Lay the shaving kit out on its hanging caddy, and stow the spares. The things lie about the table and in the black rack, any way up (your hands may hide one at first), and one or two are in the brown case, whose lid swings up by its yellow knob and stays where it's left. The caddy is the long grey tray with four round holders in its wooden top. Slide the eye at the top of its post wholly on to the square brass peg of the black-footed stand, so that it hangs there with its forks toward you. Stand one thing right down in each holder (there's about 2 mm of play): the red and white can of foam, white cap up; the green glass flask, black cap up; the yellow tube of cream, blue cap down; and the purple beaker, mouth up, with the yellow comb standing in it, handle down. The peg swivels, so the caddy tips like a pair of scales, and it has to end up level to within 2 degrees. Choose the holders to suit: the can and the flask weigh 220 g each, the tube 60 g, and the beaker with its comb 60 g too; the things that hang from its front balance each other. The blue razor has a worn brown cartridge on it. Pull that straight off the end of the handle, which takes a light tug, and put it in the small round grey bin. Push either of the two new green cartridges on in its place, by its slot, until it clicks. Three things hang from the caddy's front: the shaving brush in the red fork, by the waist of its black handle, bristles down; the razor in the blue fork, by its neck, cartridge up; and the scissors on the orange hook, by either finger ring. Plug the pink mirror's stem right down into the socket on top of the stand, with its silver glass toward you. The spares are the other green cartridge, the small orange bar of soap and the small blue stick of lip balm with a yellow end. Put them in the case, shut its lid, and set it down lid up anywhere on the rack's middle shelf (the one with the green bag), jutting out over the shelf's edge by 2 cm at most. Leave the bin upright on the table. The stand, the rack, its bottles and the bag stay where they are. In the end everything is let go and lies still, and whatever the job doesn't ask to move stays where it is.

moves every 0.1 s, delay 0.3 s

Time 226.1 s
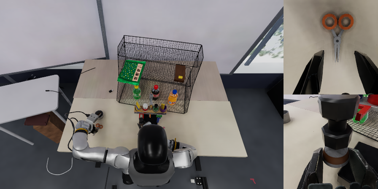C556 R497741353445525579582500557034e568728303 L423748343511596524591500459041e431681295

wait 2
R500500501
R500500502
R501499506501500500490
R502499511
R503499514
R503500515
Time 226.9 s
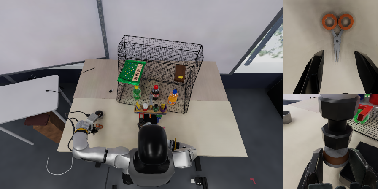C556 R497741353444525579582501557034e568728304 L423748343511596524591500459041e431681295

R502500515
R502500515
R503502514501500499490
R505504513
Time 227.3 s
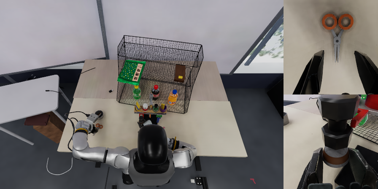C556 R497741357444524579582501558034e568728305 L423748343511596524591500459041e431681295

R505503510501500498490
R504502507
R503501505
R503501505
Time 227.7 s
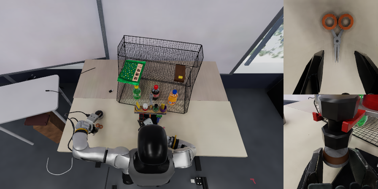C556 R498742360443524579581501558034e567728306 L423748343511596524591500459041e431681295

R503501504
R503500504
R503500503
R503500503
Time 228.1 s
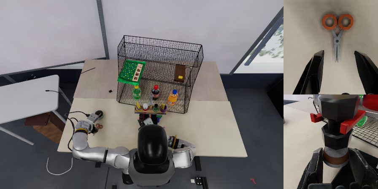C556 R498742361443524579581501558034e567727306 L423748343511596524591500459041e431681295

R503500503
R502500502
hold
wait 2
R500500500500501500514
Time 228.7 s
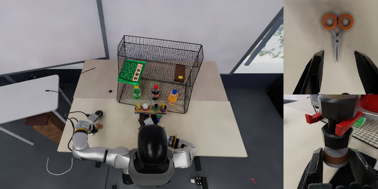C556 R498742361444524579582499558034e567727307 L423748343511596524591500459041e431681295

R500500500500501500514
R499500500500500500512
hold
hold
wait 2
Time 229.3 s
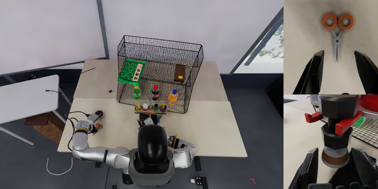C556 R498742361444525579582499558047e568727307 L423748343511596524591500459041e431682295

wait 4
L501504501
L501508502
L502518504
L503526504
L502523503
L500516502
L500509500
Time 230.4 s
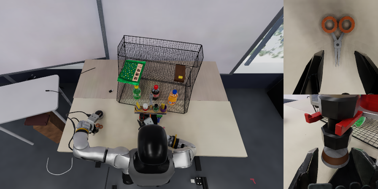C556 R498742361444525579582499558047e567727307 L423752344511596524591501458041e431683297

L500506499
L501503498
L501503498
L502503498
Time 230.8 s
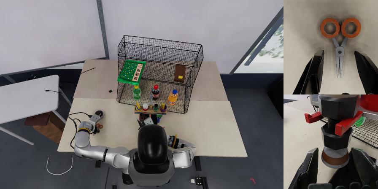C556 R498742361444525579582499558047e567727307 L423756345510596525591501458041e431686299

L502503498
L501502498
L500502499
L500501499
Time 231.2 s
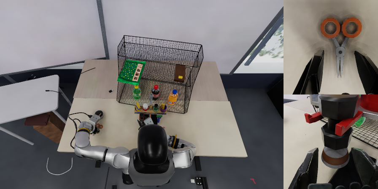C556 R498742361444525579582499558047e567727307 L423756345510596525591501459041e431686299

hold
hold
hold
hold
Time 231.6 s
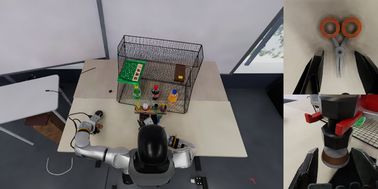C556 R498742361444525579582499558047e567727307 L423757345510596524591501459041e431686299

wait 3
L500501499499499500460
L500501499499499500460
L501501499499499500472
L502500499500500499488
L502500500500500499488
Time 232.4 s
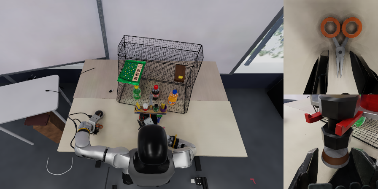C556 R498742361444525579582499558047e567727307 L423757345509596525592502460012e431686299

L502500499500501499489
hold
hold
hold
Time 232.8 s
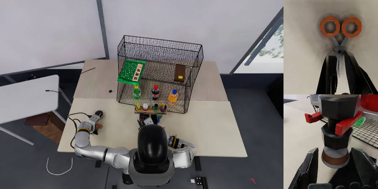C556 R498742361444525579582499558047e567727307 L423757345509596525592501460012e431686299

hold
hold
R502499498 L500497500
R504499495 L500494500
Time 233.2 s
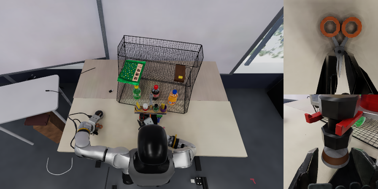C556 R498742361444525579582499558047e568727307 L423757345510596525592501460012e431686299

R508496486 L499483501
R514494479 L497473503
R516491475 L496466505503499502490
R516491474 L497465506503500503490
R519491478500501500500 L506471506507505502490
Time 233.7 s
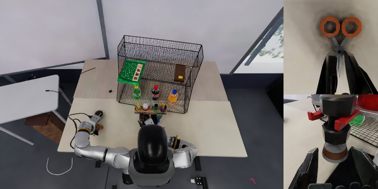C556 R501742358444525579582499558047e571726304 L424753343513597522591497460012e431684298

R522491482499502500500 L513476507510509501490
R534488486497506500500 L530481508517516498490
R546485489496509500500 L545483511522522495490
R559484489494511500500 L557483510527527494490
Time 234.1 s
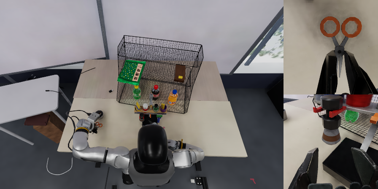C556 R507740351445526579582499557047e577723299 L426745343512596523590499457012e432680295

R564480489494512501500 L565484510529531492490
R562479490494512502500 L569486505530529490490
R557476493496512503500e511424485 L569488501530526488490
R553472504500512506500 L570493491529521484490
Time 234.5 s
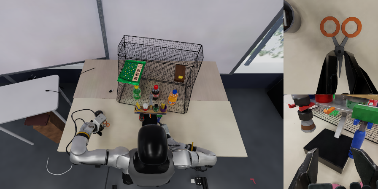C556 R529736347458534584589498545047e588707291 L443741344529586541574507433012e433675288

R551467515504511507500 L573497484529517479490
R554463527509511508500 L576500478528515476490
R559464531510512507500 L576499476528513475490
R557473526509511503500 L571496485528507478490
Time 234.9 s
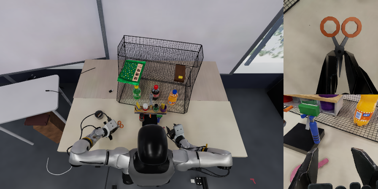C556 R549729346468537588594502533047e591683288 L467741341554564555557520420012e432678289

R553483518507510498500 L565494494528501481490
R537493509504506496500 L556489515528489487490
R524498504502504495500 L549486531528480492490e525569513
R513501502500502496500 L541483540526475495490e534564511
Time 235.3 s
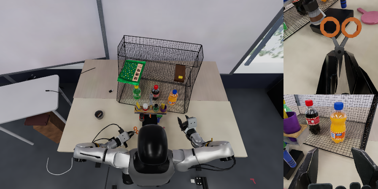C556 R564719354475526593597506525047e588671292 L490742336572532562555527421012e431693295

R508502501499501496500 L534481542524474496490
R507502501499501497500 L519484534519480499490
R506502500499501497500 L511488521513487499490
R506502500499501497500 L502490511508493500490
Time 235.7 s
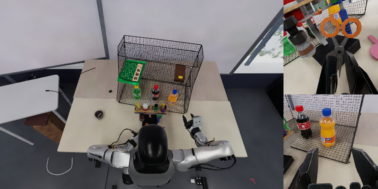C556 R570717356478523595598503522047e587671292 L509740344559505581573539444012e440717300

R506502500499501497500 L502490505505498498490
R505502500 L501490502504499498490
R504502500 L502489501504500498490
R502501500 L502489501504500498490
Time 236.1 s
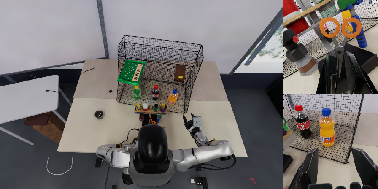C556 R570717356479524595598502522047e587670292 L513739351546496589580545461012e448725303

L502490501503501498490
L501491500503500498490
L501494500
L501497500
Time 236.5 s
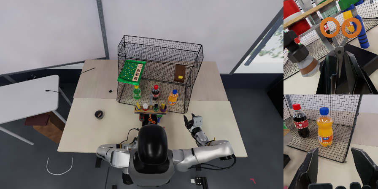C556 R571718356480524595598501521047e587670292 L513738351546495589580546461012e448725303

hold
hold
hold
hold
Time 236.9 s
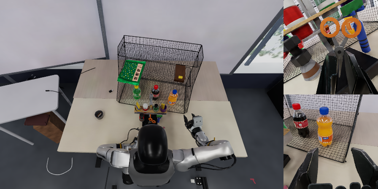C556 R571718356480525595598501521047e587670292 L513737351546492589581545462012e448725303

L500500502
L500500503500501499490
L500500506
L500501509500501498490
L500504512
L500505513
L500505512
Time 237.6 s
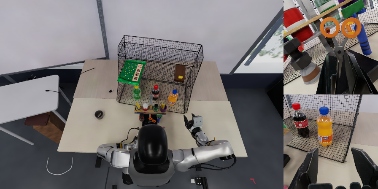C556 R571718356480525595598501521047e587670292 L514736353547490588581545462012e449725304

L499505512
L500504510
L499503508
L499503504
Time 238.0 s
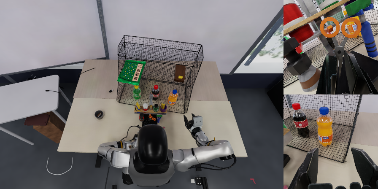C556 R571718356480525595598501521047e587670292 L514737356547489588581545462012e450725306

L499502502
L499501502
L499501502
L499501502
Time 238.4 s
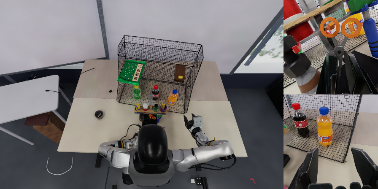C556 R571718356480525595598501521047e587670292 L514737358547489588581545462012e450725306

hold
hold
hold
hold
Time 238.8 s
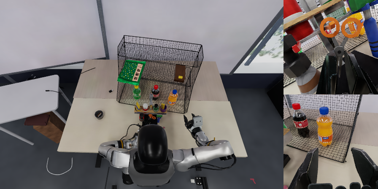C556 R571718356480525595598501521047e587670292 L514738359547490588581544462012e450725306

L500500500500500500514
L500500500500500500514
L500500500500500500511
hold
hold
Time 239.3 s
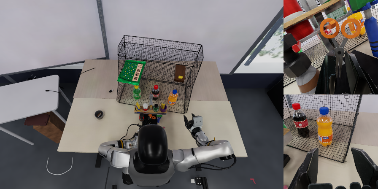C556 R571718356480525595598501521047e587670292 L514738359547490588581544462018e450725306

hold
hold
hold
hold
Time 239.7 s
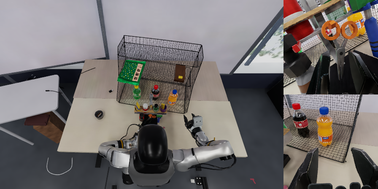C556 R571718356480525595598501521047e587670292 L514738359547490588581544462024e450725306

hold
hold
hold
hold
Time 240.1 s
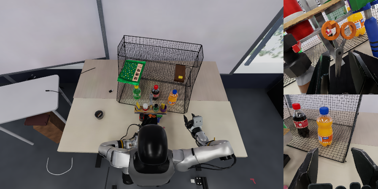C556 R571718356480525595598501521047e587670292 L514738359547490588581544462024e450725306

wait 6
L500498497501500500513
L499496494503501499513
L498490485507503497508
L499484476511506495500
L500481471512508494500
L500480470512509494500
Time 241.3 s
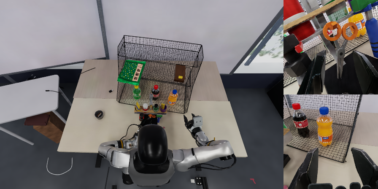C556 R571718356480525595598501521047e587670292 L513736358547487588582544463037e449725306

L501484474504512498500
L502487478498514502500
L507494480487519507500
L511501481478522510500
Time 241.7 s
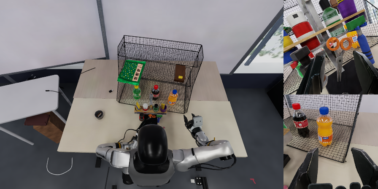C556 R571718356480525595598501521047e587670292 L512731350552475582581544462037e446723304

L517517479470523513500
L523530475465522514500
L521543476462521516500
L515549478461520518500
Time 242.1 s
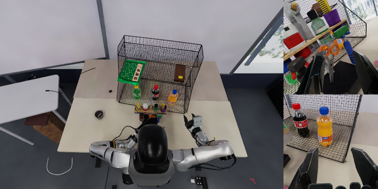C556 R571718356480525595598501521047e587670292 L515729344573496568563543435037e440714306

L508549482464517517500e506497512
L504547485467515516500e509501513
L501532492477510511500
L499520497485506508500
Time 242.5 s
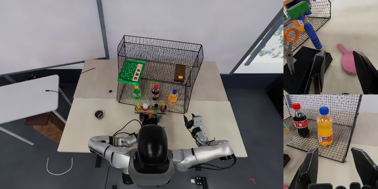C556 R571718356480525595598501521047e587670292 L522743336585535541536518409037e440710311

L499509499493502504500
L500504500497501502500
hold
hold
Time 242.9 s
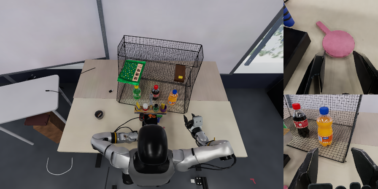C556 R571718356480525595598501521047e587670292 L522752334583550524527502404037e442710313

hold
hold
L500500501500499500536
L500500501500499500536
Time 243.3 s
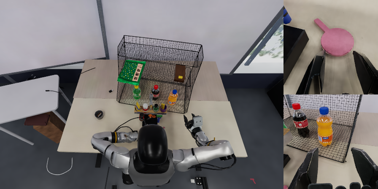C556 R571718356480525595598501521047e587670292 L522752334583551523526501403037e443710314

L500500500500500500523
L500500500500500499505
hold
hold
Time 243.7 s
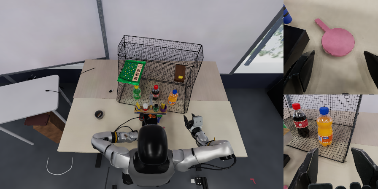C556 R571718356480525595598501521047e587670292 L522752334583551523526501403070e443710314

hold
L501501500
L502501500
L509504502
